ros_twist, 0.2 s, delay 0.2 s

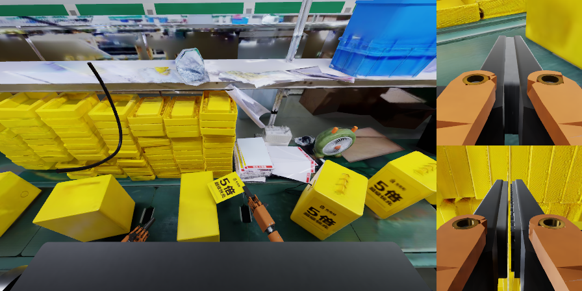R 420 -129 251, 92 39 0, 0 -1 -100, 1. L 326 352 95, 88 -42 -21, -44 -90 -1, 0. Base. Camera 54 0 921, 71 1 -70, 0 -100 -1

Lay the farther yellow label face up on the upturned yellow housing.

right_twist: {linear: {x: -0.010, y: 0.032, z: 0.000}, angular: {x: 0.00, y: 0.00, z: 0.06}}
right_gripper: {position: 0.000}
left_twist: {linear: {x: 0.000, y: 0.000, z: 0.000}, angular: {x: 0.00, y: 0.00, z: 0.00}}
left_gripper: {position: 0.000}
cmd_vel: {linear: {x: 0.000, y: 0.000}, angular: {z: 0.00}}
